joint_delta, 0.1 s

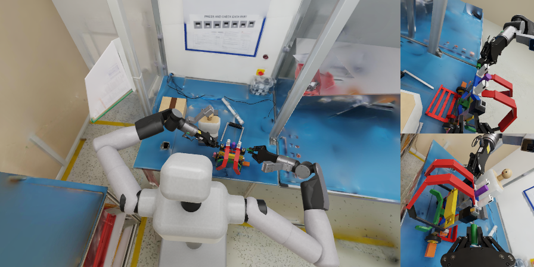R joints -67 60 66 -119 33 -31 54, 322 -262 192, 49 80 -36, 69 -10 71, 12. L joints -85 40 83 -105 -95 47 -22, 350 -90 183, -12 -81 -58, -91 -13 38, 21. Camera -199 -34 1173, 52 3 -85, 7 -100 1

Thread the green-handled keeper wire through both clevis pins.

R500500499496499503497488 L500500500500500500500499
